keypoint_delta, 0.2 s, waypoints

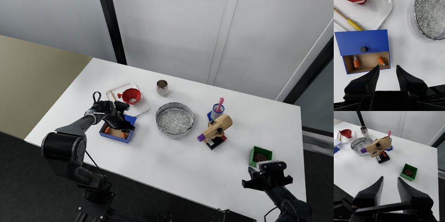R 326 718 241, -7 65 76, 100 0 9, 33. L -213 827 480, 15 98 13, 92 -9 -39, 43. Camera 928, 0 82 58, 100 1 0

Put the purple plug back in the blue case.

R500500500500500500500500500 L528494490513495495508500505
